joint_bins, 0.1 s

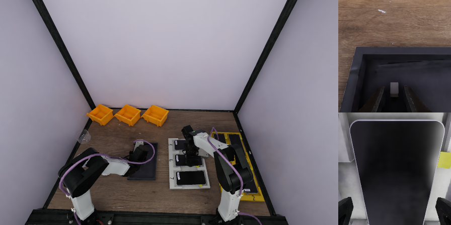R joints 22 108 72 -52 0 109, 318 -175 36, 3 1 -100, -100 -5 -3, 87. L joints -38 107 41 21 -31 -28, 372 133 18, 79 5 -61, 5 -100 -2, 18. Camera -83 -48 859, 69 0 -73, 2 -100 1

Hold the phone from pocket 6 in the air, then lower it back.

128 128 128 128 128 128 255 128 128 126 130 130 130 39
